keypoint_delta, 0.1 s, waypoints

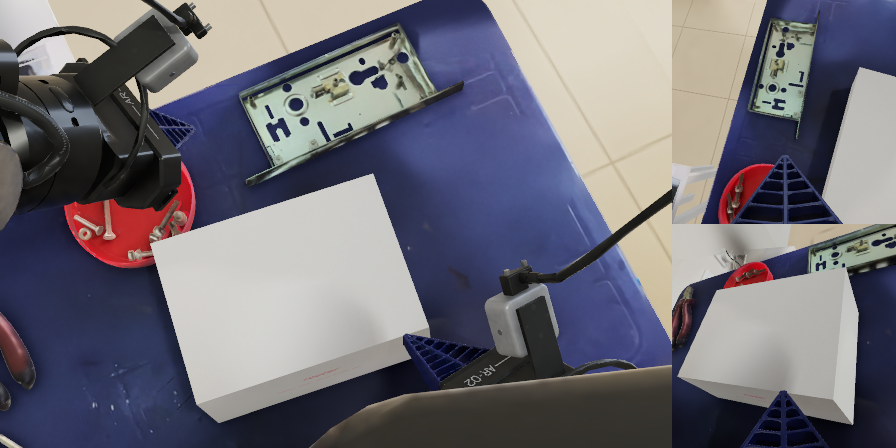R 63 782 131, -65 53 55, 76 41 50, 0. L -123 726 296, 47 78 41, 62 4 -79, 0. Camera 905, 0 96 28, 100 0 0

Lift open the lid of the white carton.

R494527488490498488488500489 L541518517479519480479520480
